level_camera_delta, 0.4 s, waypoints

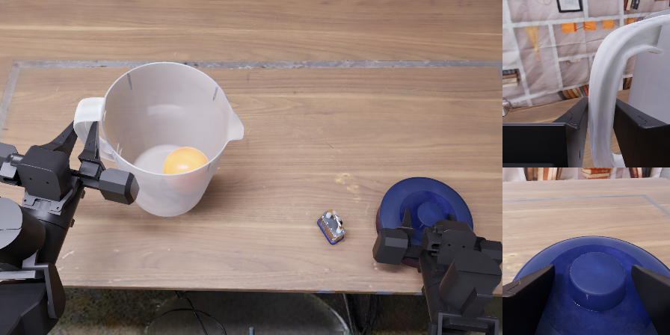R 299 732 255, 11 38 92, 99 1 -12, 66. L -227 551 324, 21 -3 98, 97 10 -20, 15. Camera 794, 0 90 43, 100 0 0

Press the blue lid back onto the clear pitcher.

R500500500499500500501 L501518500494501490485
